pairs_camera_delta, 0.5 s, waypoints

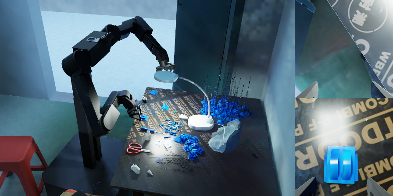R -48 113 1930, 51 72 48, -2 56 -83, 57. L 133 -150 2223, 19 90 39, -71 40 -58, 59. Camera 1204, 0 -83 -56

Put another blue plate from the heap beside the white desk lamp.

R: position x=+47 y=-11 z=-70 rotation rx=+0.3 ry=-3.6 rz=+8.6 grip=+1 | L: position x=+0 y=+0 z=+0 grip=+1
